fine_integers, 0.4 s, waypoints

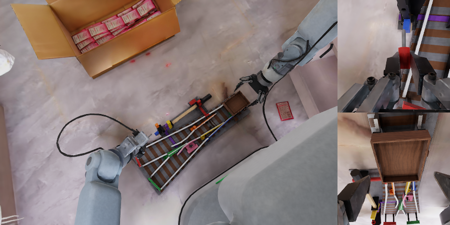R 244 -225 113, -2 51 -86, -100 -6 0, 83. L 319 204 100, 15 -48 -86, -98 -18 -7, 13. Camera 151 199 1089, 21 -14 -97, -55 -84 0
24414,-22547,11310,-19795,18697,5358,8263,31918,20364,10013,21302,-18004,6339,1345

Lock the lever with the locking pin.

24407,-22566,11302,-19795,18699,5356,8350,32577,19044,9601,20429,-18932,6141,0
